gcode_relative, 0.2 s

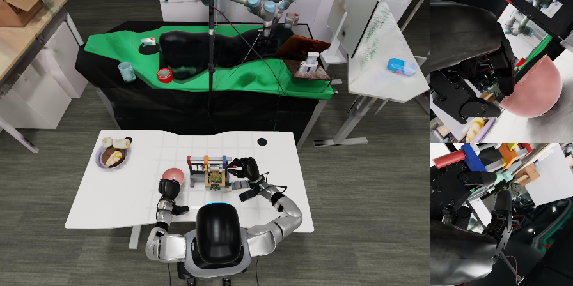R 324 -77 261, 35 88 -32, 38 18 91, 16, tips -8 76 126, 1 101 124, -44 50 62. L 347 225 65, 53 49 -69, -76 64 -12, 19, tips -14 -74 125, -13 -103 124, -52 -47 58. Camera -146 11 1138, 57 -3 -82, -7 -100 -1

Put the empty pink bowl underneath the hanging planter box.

T1 G91 G1 X0.0 Y0.0 Z0.0 A0.0 B0.0 C0.0 S22.7
T2 G91 G1 X3.4 Y2.6 Z-3.9 A0.1 B-0.1 C-0.1 S16.4
